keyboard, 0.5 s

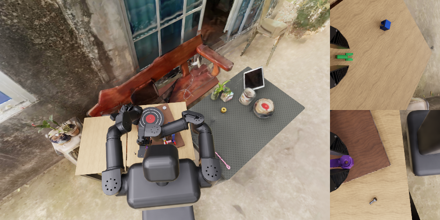R -161 1189 363, 1 100 2, -100 0 3, 22. L -411 1232 491, -48 71 -51, -72 1 70, 29. Camera 1300, -2 87 49, 100 2 0

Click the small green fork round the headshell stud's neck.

R> d4 f1 w1 k10 q4 x22 L> x1
